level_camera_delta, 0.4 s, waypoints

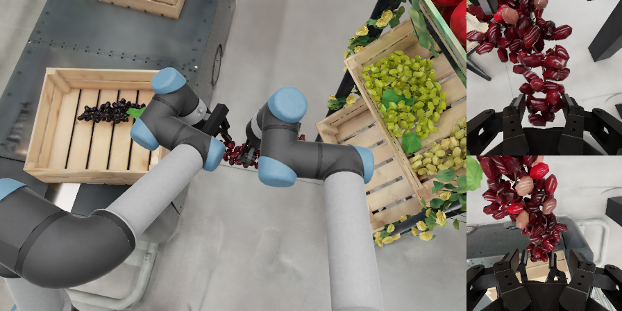R 36 967 398, -26 96 8, -32 -1 -95, 65. L -31 1057 432, 45 86 -25, -47 0 -88, 46. Camera 1788, 0 93 36, 100 0 0

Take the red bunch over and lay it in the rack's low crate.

R500500500500500500501 L509500492500500500461
